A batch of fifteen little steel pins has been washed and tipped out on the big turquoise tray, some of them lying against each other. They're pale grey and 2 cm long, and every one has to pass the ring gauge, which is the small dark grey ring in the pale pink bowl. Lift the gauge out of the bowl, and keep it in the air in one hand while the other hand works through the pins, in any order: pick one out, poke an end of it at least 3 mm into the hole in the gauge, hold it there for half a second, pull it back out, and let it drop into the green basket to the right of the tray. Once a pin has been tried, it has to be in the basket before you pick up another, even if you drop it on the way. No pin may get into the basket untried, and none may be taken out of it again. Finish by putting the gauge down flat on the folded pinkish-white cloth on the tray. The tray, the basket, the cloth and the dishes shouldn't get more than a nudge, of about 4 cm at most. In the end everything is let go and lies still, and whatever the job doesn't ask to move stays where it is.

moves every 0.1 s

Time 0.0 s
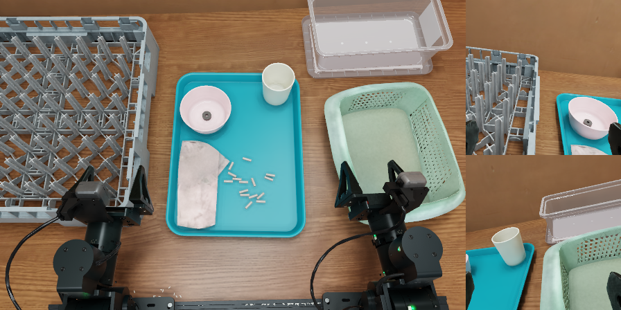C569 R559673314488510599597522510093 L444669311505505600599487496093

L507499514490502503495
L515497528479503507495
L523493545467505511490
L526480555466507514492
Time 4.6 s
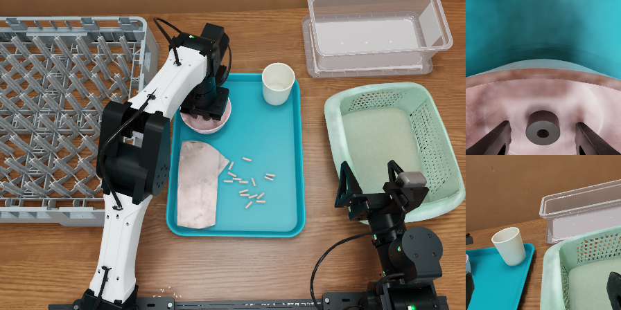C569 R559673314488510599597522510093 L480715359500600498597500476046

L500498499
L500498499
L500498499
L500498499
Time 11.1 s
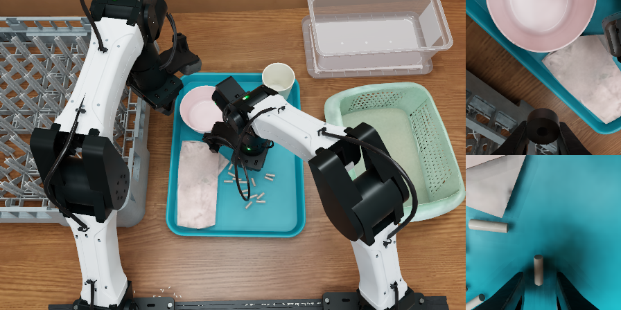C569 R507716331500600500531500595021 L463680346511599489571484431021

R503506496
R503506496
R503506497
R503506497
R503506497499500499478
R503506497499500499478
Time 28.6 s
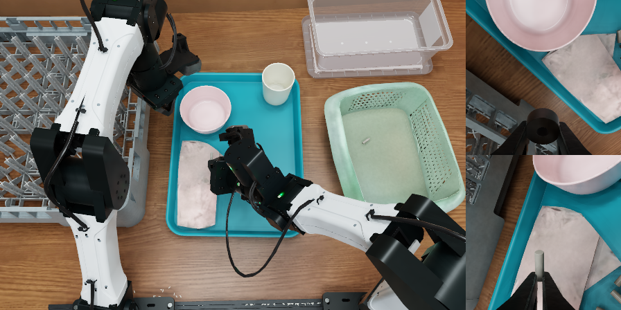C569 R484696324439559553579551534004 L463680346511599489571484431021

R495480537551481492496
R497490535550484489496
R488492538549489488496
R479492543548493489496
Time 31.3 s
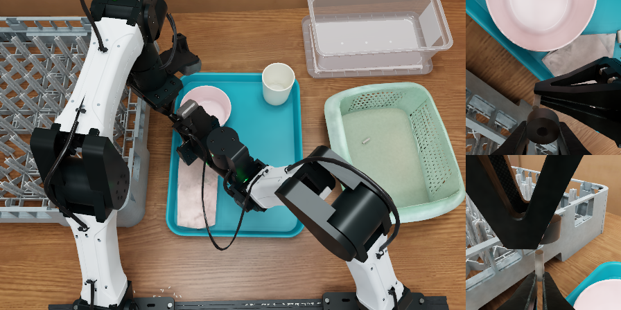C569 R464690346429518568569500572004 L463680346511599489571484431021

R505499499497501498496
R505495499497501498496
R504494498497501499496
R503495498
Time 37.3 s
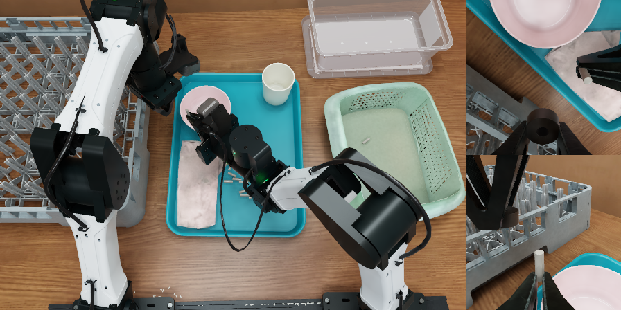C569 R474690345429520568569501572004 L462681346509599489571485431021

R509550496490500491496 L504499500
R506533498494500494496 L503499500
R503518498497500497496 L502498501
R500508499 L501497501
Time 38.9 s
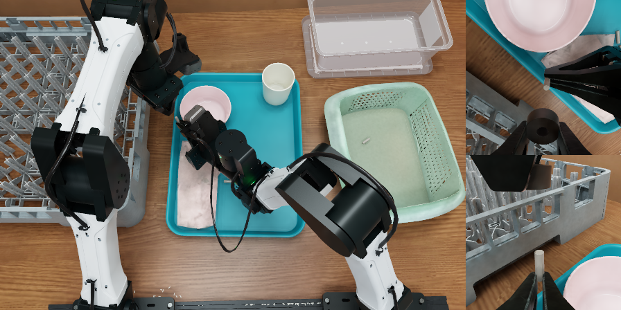C569 R467696345428521566567500574004 L463680346512599488571483432021

R490481505503503504496
R493485504502502503496
R493485504502502503496
R493485504502502503496
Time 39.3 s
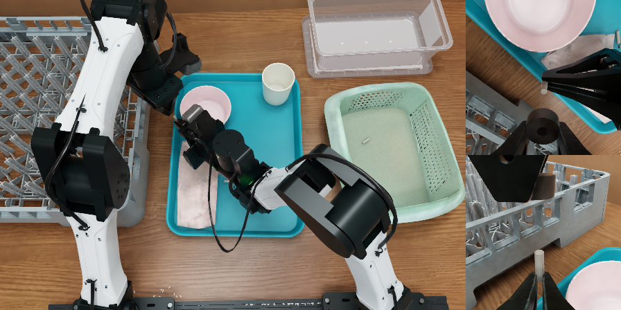C569 R466695345428520567568499573004 L463680346512599488571483432021

R493485504502502503496
R493485503502502503496
R495487502502501503496
R498491502
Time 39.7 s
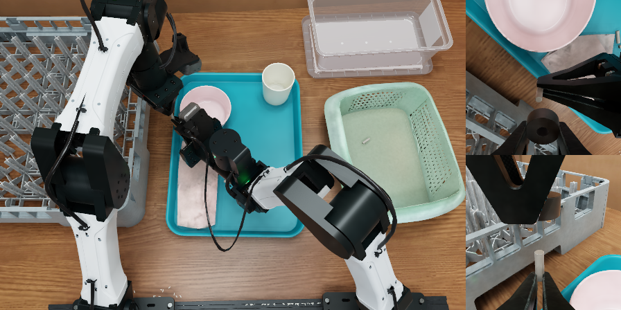C569 R465693346429519568569499573004 L463680346512599488571483432021

R499493502
R499494501
R500495501
R500496500
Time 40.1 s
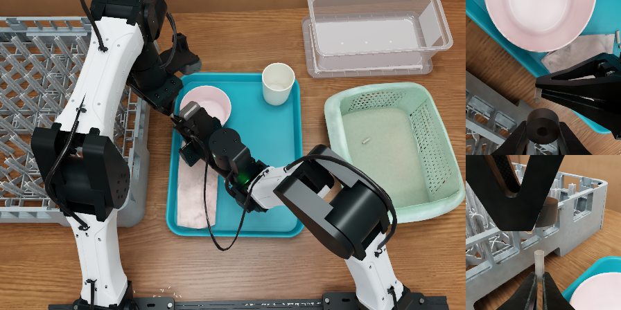C569 R465692346429518568569500572004 L463680346512599488571483432021

R500496500
R500496500
R500496500
R500496500
R500496500
R500496500
R500497500
R500497500
R500497500
R500498500
hold
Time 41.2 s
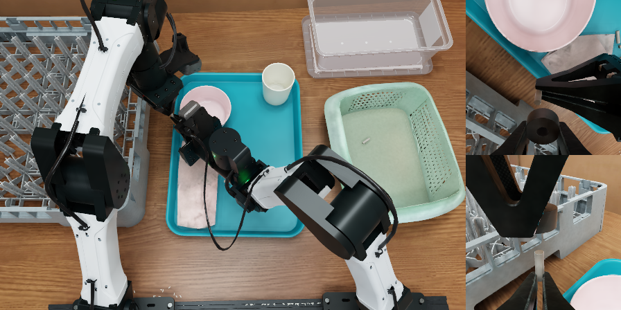C569 R465691346429517568569500572004 L463680346512599488571483432021

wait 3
R502499500501500498496
R504498500503499495496
R503495499504499494496
R502495498505499494496
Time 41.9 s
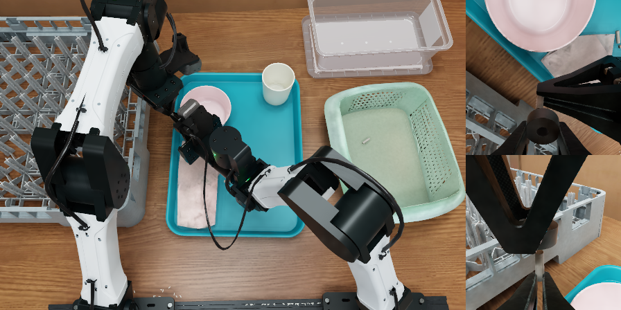C569 R465688346429516568569497573004 L463680346512599488571483432021

R502497499504499495496
R502500499503499496496
R502500499502500497496
R502499499
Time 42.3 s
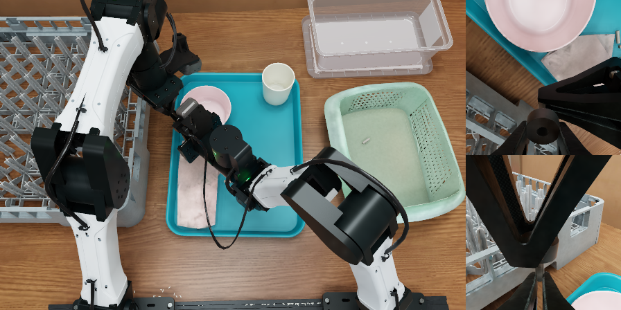C569 R465686346429515568568494573004 L463680346512599488571483432021

R501496498501500498496
R499492498502499499496
R500493499
R500495499
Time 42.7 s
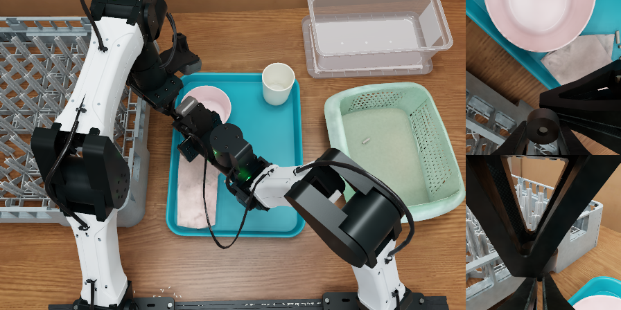C569 R465684346428514568568494573004 L463680346512599488571483432021

hold
hold
hold
hold
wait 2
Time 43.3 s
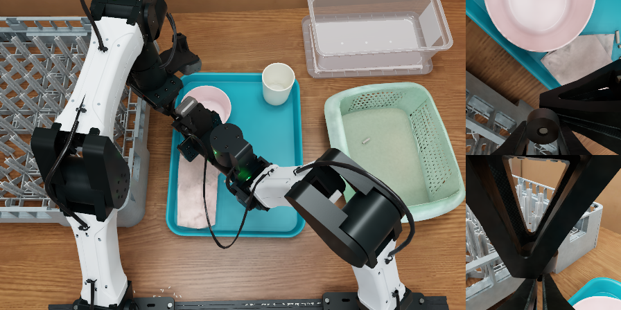C569 R465684346428514568568493573004 L463680346512599488571483432021

hold
hold
hold
hold
R501505499498500499496
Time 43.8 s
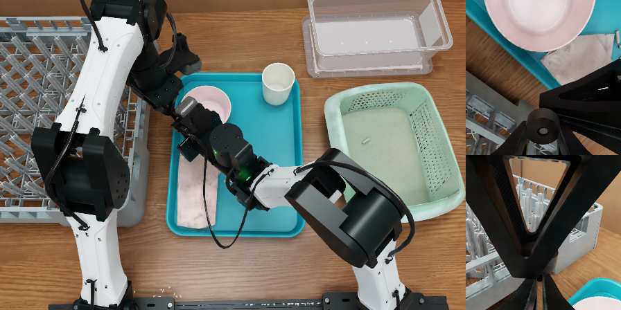C569 R465684346428514568568492573004 L463680346512599488571483432021

R501509499497500497496
R502513498496500496496
R502516498495500495496
R502518498495500495496
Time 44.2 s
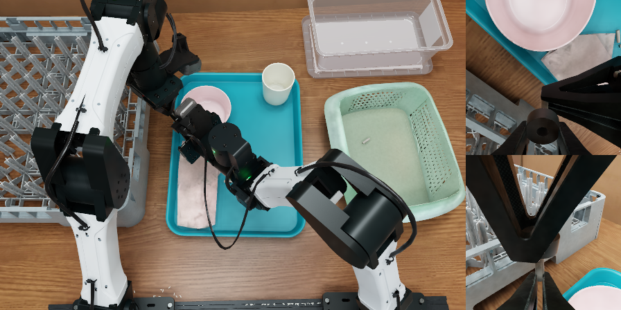C569 R465687346429519568568492573004 L463680346511599488571484432021

R503519498495500495496
R525512498488504496496
R548507498482507496496
R571498499477512498496
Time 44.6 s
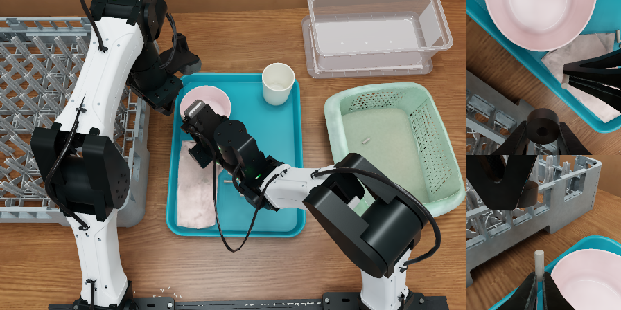C569 R475691345435536567570496571004 L463680346511599488571484432021

R580493501475515500496
R582496498474517501496
R580498496474518501496
R580500495474520501496
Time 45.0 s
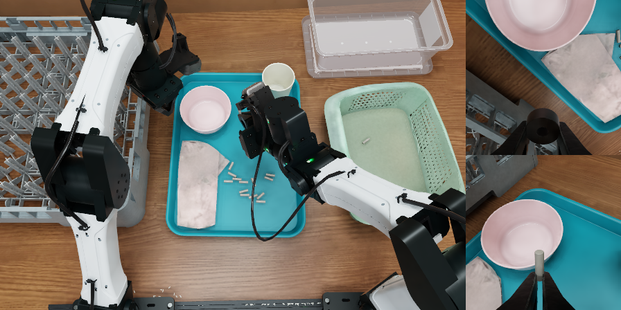C569 R505687345452558566584509554004 L463680346511599488571484432021

R579499496476521501496
R577495498479522501496
R575489503482523500496
R574483506486525500496
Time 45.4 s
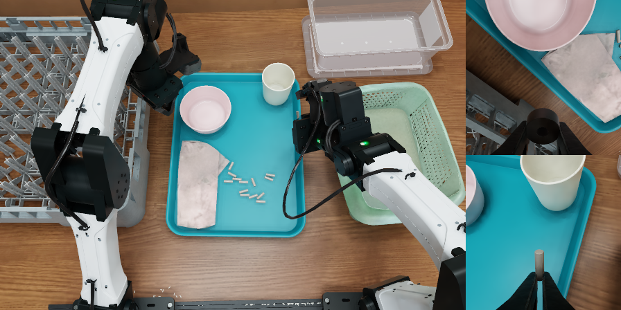C569 R534686341472577558595515526004 L463680346511599488571484432021

R576483507488526498496
R578486506489527497496
R581488506490528495496
R574490506492526494496
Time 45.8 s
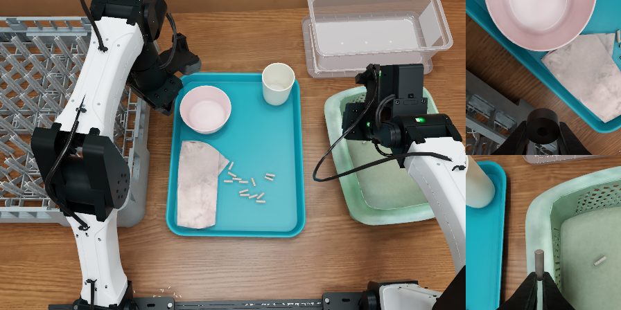C569 R560681341491585552599513496004 L463680346511599488571484432021

R567494506493524493496
R528513501490511495514
R494532496487500497511
R485532496489497499507
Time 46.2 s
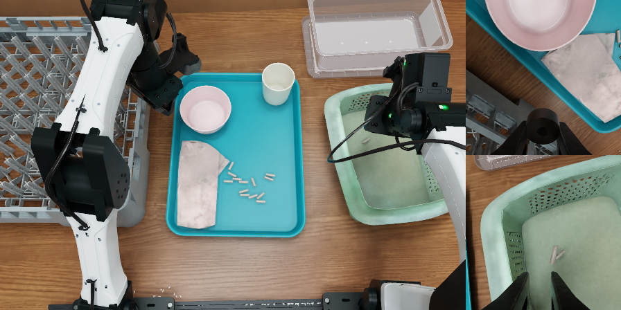C569 R568680341500588548599508486015 L463680346511599488571484432021

R490525497492499500500
R499520496493502500500
R500520496493502500500
R500520496493502500500
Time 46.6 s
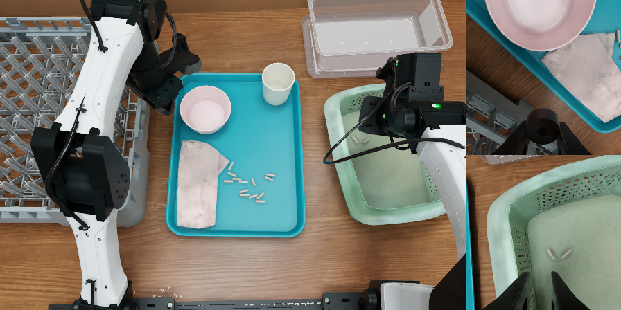C569 R567681341499588547599508487015 L463680346511599488571484432021

R500520496493502500500
R499517496494502500500
R499512496496501500500
R500506498
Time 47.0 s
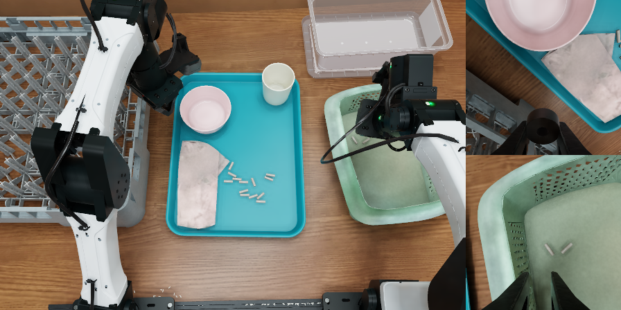C569 R567685341500590543599507485015 L463680346511599488571484432021

R500503499
hold
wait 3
R484501493497496498500
R468501486493493497500
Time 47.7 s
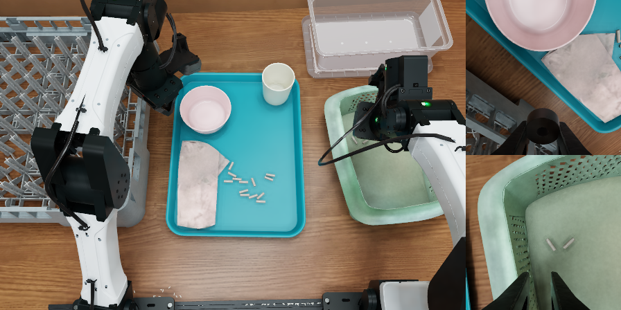C569 R564687338500592539599505488015 L463680346511599488571484432021

R448502479489488495500
R438499478489486494500
R432500481490485495500
R432503484491486496500
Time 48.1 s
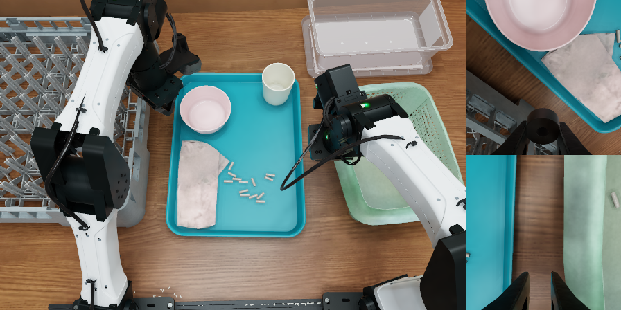C569 R542691326500598520600498509015 L463680346511599488571484432021

R435514484491487498500
R436523483491488499500
R436529482490488500500
R434532481489488501500
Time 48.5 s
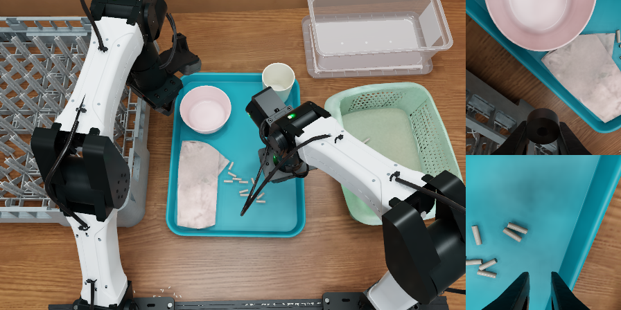C569 R521702318505600506596494527015 L463680346511599488571484432021

R446531487492491503500
R459528492494494505500
R475518501498498506500
R484511504500500505500
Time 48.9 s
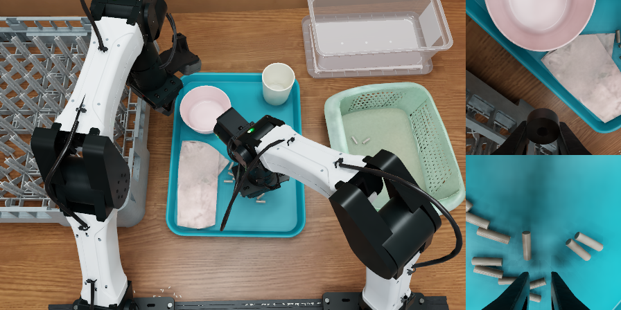C569 R511713314505600499594496535015 L463680346511599488571484432021

R489507505501500505500
R491507503500500504500
R494508500
R496509498
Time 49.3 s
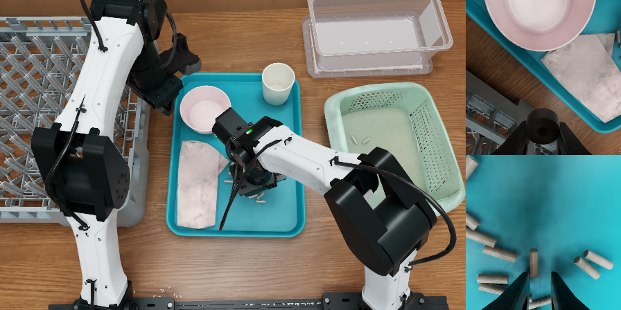C569 R510715315503600500594497535015 L463680346511599488571484432021

R496506498
R496503499
R495501499
R495502499
R495502499
R495501499
R495501499
R496501499
R496501499
R496501499
R496501499
R496501499
R496501499
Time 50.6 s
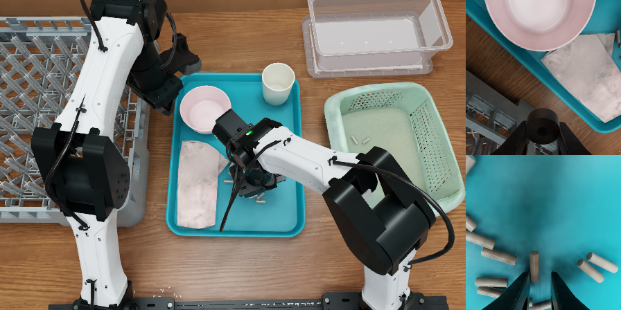C569 R509716315502600500594498535015 L463680346511599488571483432021

R497501499
R497501499
R497501499
R498501499
R498501499
R498501499
R498501499
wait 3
R499501500499500500485
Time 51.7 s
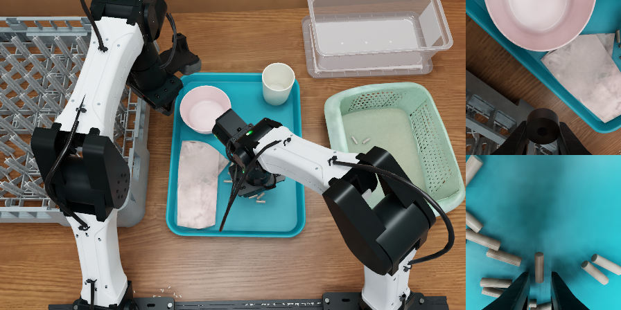C569 R509716315501600500594500535009 L463680346511599488571483432021

R500501500499500500485
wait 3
R500497502501500500496
R499492503502500501496
R497485505504500503496
R496477506506500504496
R493464508508499507496
R491450511511498509496
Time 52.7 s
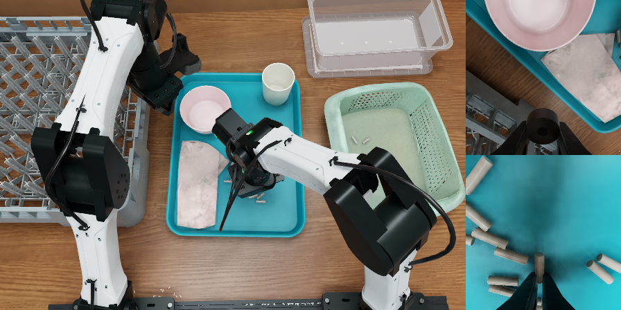C569 R508715315499600499594501535004 L463680346511599488571483432021

R480446521523493519496
R471449530533488527496
R471458528537485528496
R477469520536484524496
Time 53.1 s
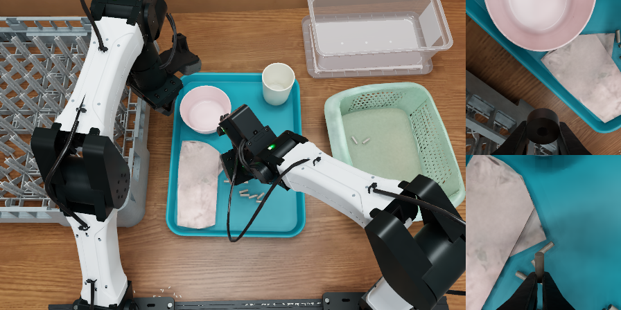C569 R496702326466588533587517546004 L463680346511599488571483432021

R479475518537485521496
R479475517539486520496
R478474518540488518496
R477476518540490517496
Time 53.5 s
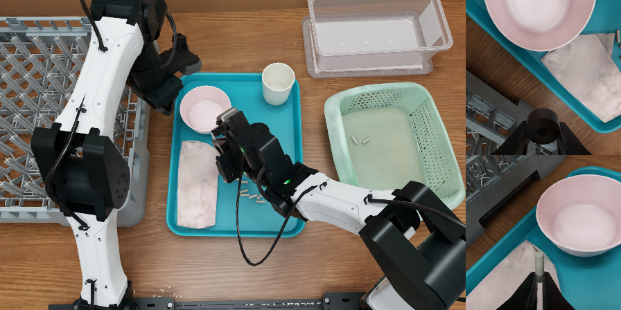C569 R486693335437548561574515565004 L463680346511599488571483432021

R471490521536493513496
R465503523531496509496
R460506525519499503496
R455497530512501501496
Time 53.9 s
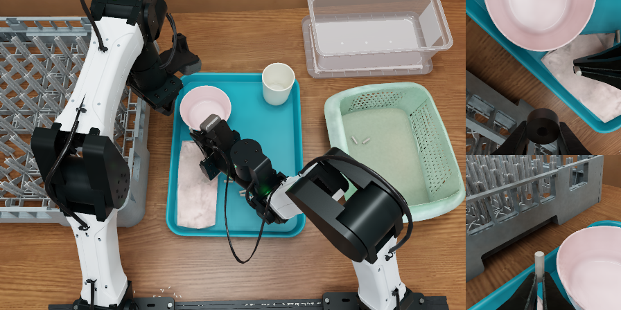C569 R472698341427524564567504574004 L463680346511599488571483432021

R465474525509503502496
R478467518507504502496
R492472512506505502496
R498474511506505502496
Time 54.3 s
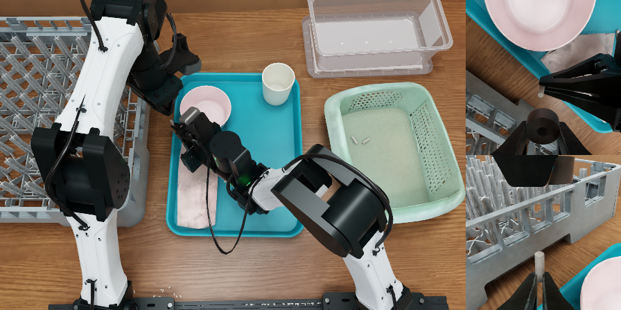C569 R464696344426522564566503575004 L463680346511599488571483432021

R501476511506505502496
R501476511506505502496
R500477510506505502496
R500477510505505502496
